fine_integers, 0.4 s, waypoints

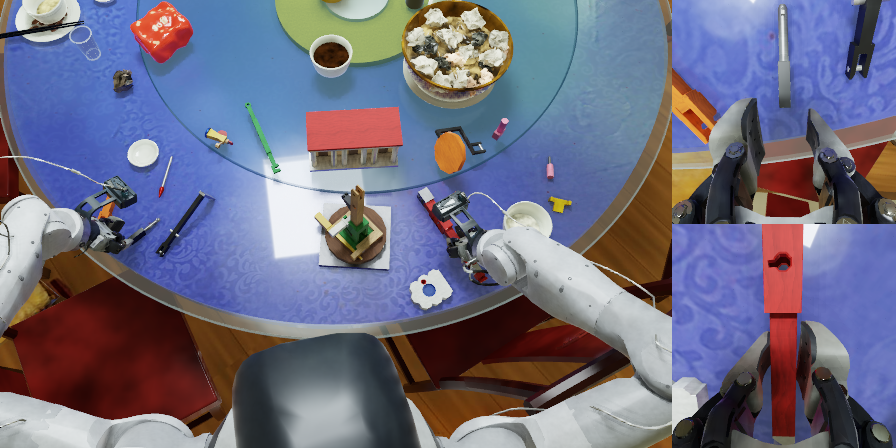R 454 -273 14, 43 26 -86, 51 -86 0, 19. L 442 455 49, 26 -25 -93, -66 -75 1, 34. Camera 58 -22 1139, 36 1 -93, 1 -100 -1
45363,-27325,1432,-28027,-7728,-7604,1928,44222,45517,4899,27661,-10495,5030,3426

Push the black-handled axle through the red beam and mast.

45340,-27330,1433,-28027,-7727,-7605,0,44981,44725,1574,27679,-10527,4915,3530
